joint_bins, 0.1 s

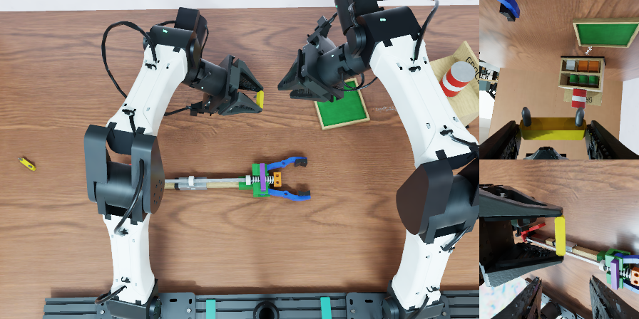R joints 15 118 114 -72 -42 26, 403 -39 221, 1 69 -73, -14 -72 -68, 33. L joints -12 128 111 -68 58 -104, 411 23 173, -12 -83 -55, 99 -6 -12, 41. Camera 22 31 905, 33 3 -94, 0 -100 -4

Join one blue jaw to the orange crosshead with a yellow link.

128 128 128 128 128 128 88 128 128 128 128 129 128 0
